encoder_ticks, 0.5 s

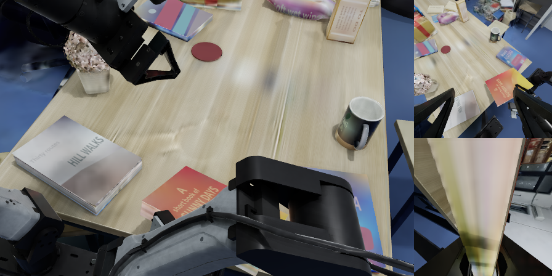R joints 103 110 61 -91 50 52, 87 -51 108, 85 -32 -42, 42 -6 90, 30. L joints -33 62 93 -76 5 5, 196 107 361, 54 -45 -71, -64 -77 0, 98. Camera -230 -61 696, 66 12 -75, 26 -96 8
3215,3299,2741,1014,2613,2638,30,1674,2751,3102,1178,2105,2103,98

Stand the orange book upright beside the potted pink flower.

3208,3258,2777,981,2642,2643,0,1674,2751,3102,1178,2105,2103,98
